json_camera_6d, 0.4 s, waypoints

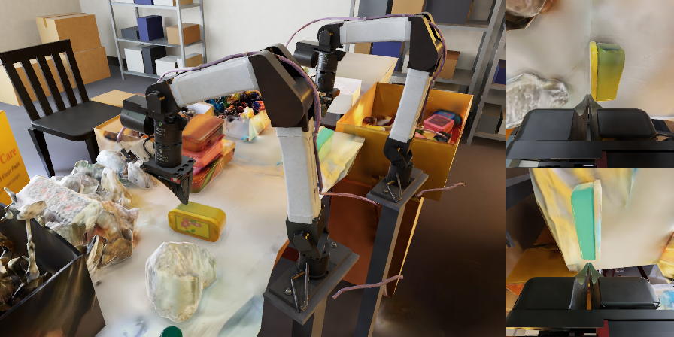R 224 -172 1133, -7 88 47, -84 -31 45, 0. L -162 69 820, -12 83 54, 38 -47 80, 0. Camera 589, 0 -86 -51
{"right": {"position": [0.224, -0.172, 1.133], "rotation": [-0.536, 0.370, -0.759, -0.841, -0.306, 0.446], "gripper": 0.000}, "left": {"position": [-0.162, 0.069, 0.820], "rotation": [-0.916, -0.306, 0.259, 0.382, -0.467, 0.798], "gripper": 0.000}}

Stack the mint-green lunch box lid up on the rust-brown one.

{"right": {"position": [0.226, -0.172, 1.138], "rotation": [-0.496, 0.438, -0.750, -0.866, -0.309, 0.392], "gripper": 0.000}, "left": {"position": [-0.160, 0.073, 0.808], "rotation": [-0.911, -0.327, 0.252, 0.383, -0.443, 0.810], "gripper": 0.000}}
